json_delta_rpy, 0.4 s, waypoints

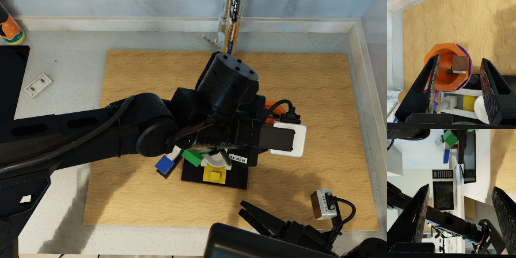R 263 -7 193, 38 92 -11, -2 -12 -99, 63. L 405 -14 219, 40 -66 -64, -89 -13 -44, 39. Camera 194 62 706, 34 10 -93, 27 -96 0

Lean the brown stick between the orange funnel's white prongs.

{"left": {"position": {"x": 3.6, "y": -5.1, "z": -4.7}, "grip": 0.00}}
